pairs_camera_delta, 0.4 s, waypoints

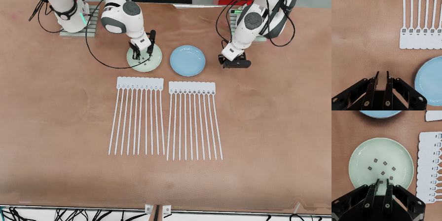R -156 -306 1151, -5 29 96, -12 95 -30, 28. L 336 -246 1120, -1 31 95, -100 -3 0, 27. Camera 1022, 1 -31 -95

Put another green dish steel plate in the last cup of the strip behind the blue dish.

R: position x=-6 y=-5 z=+9 rotation rx=-0.6 ry=-0.3 rz=-0.5 grip=-1 | L: grip=-1
